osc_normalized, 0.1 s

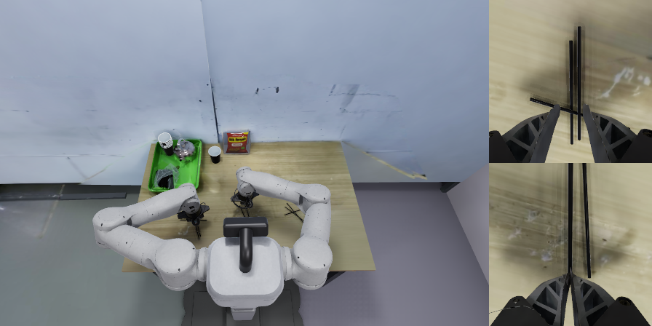R 399 -14 36, 0 0 -100, -26 96 0, 3. L 312 230 46, 0 0 -100, -31 95 0, 29. Camera -195 12 1309, 56 -2 -83, -1 -100 1

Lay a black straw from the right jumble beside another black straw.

[-0.001, 0.028, -0.004, 0.000, 0.003, 0.037, 1.00, -0.001, 0.021, 0.001, -0.002, 0.000, -0.003, 0.26]
